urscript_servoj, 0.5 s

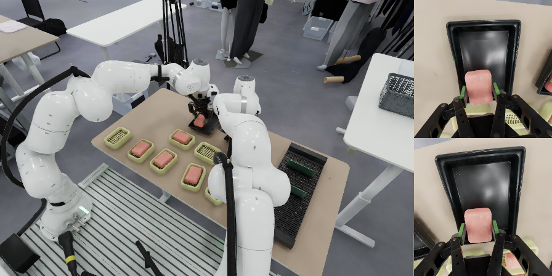R joints 24 52 4 -56 -4 108 39, 697 -62 43, 0 0 -100, -16 -99 0, 55. L joints -19 38 -2 -78 2 115 -27, 682 161 56, 0 0 -100, 11 -99 0, 55. Camera -68 -365 900, 57 37 -74, 54 -84 0
servoj([0.4200, 0.9012, 0.0747, -0.9812, -0.0661, 1.8799, 0.6782]) # right
rq_move(84) # right
servoj([-0.3264, 0.6579, -0.0435, -1.3575, 0.0377, 2.0035, -0.4774]) # left
rq_move(84) # left

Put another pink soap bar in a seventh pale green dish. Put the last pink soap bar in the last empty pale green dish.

servoj([0.4639, 0.7517, 0.0571, -1.1189, -0.0437, 1.8696, 0.9106]) # right
rq_move(159) # right
servoj([-0.2634, 0.2876, -0.0281, -1.8186, 0.0167, 2.0942, -0.3860]) # left
rq_move(157) # left
